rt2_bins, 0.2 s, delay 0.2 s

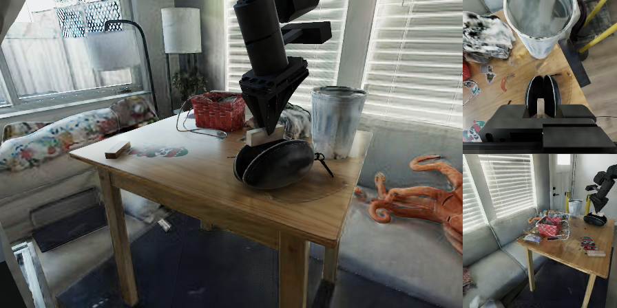R 454 -151 99, 39 -6 -92, -15 -99 0, 12. Camera 105 -440 244, 62 67 -40, 73 -68 -1

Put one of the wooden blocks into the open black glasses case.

0 131 127 120 128 128 128 255
